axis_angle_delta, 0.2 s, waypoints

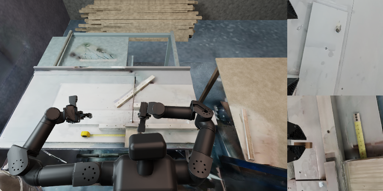R 419 4 124, 28 -5 -96, 17 99 -1, 12. L 389 446 165, 34 7 -94, 20 -98 0, 108. Camera -108 4 1191, 56 0 -83, 1 -100 0

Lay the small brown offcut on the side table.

right position: 0.1 -7.2 0.5; rotation: -0.08 -0.11 -0.99 5.5; gripper: 0.0
left position: 0.0 0.0 0.0; rotation: 0.84 -0.54 -0.02 0.1
